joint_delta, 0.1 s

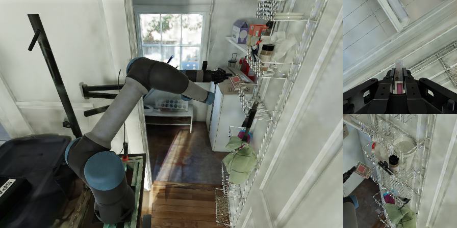R joints -132 -36 68 -214 -146 -60, 592 560 313, 99 -13 1, -8 -52 85, 12. Camera 196 -374 659, 5 84 -54, 100 -6 0

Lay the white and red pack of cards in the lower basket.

R494558414537459371489
